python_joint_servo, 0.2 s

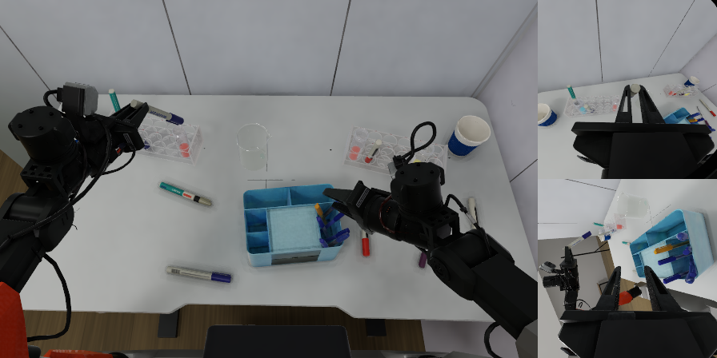R joints 26 87 -57 7 22 69, 284 -109 218, 51 68 -53, -22 -50 -84, 36. L joints -7 91 -71 -7 -17 -9, 411 227 315, 90 -39 -19, -35 -91 20, 13. Camera 5 -5 853, 45 1 -89, 1 -100 -1
right.servo_j([0.461, 1.520, -0.988, 0.118, 0.387, 1.213])
right.gripper.move(0.036)
left.servo_j([-0.124, 1.596, -1.246, -0.121, -0.294, -0.159])
left.gripper.move(0.013)

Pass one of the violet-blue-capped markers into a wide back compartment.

right.servo_j([0.420, 1.557, -1.055, 0.110, 0.477, 1.294])
left.servo_j([-0.163, 1.511, -1.130, -0.238, -0.337, -0.233])
left.gripper.move(0.000)
